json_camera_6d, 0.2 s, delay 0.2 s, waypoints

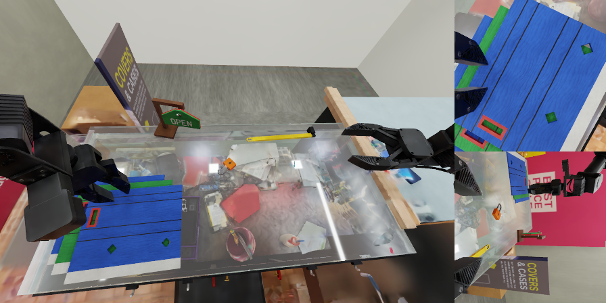R 316 -19 432, -98 -6 20, 16 -84 51, 80. L -277 102 408, -2 52 86, -84 45 -29, 30. Camera 656, 7 -50 -86
{"right": {"position": [0.316, -0.019, 0.432], "rotation": [-0.132, -0.534, -0.835, 0.158, -0.843, 0.514], "gripper": 0.080}, "left": {"position": [-0.277, 0.102, 0.408], "rotation": [0.539, 0.727, -0.425, -0.842, 0.454, -0.292], "gripper": 0.030}}

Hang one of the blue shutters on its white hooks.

{"right": {"position": [0.316, -0.019, 0.432], "rotation": [-0.131, -0.530, -0.838, 0.153, -0.846, 0.511], "gripper": 0.080}, "left": {"position": [-0.320, 0.111, 0.398], "rotation": [0.335, 0.820, -0.463, -0.941, 0.266, -0.210], "gripper": 0.029}}
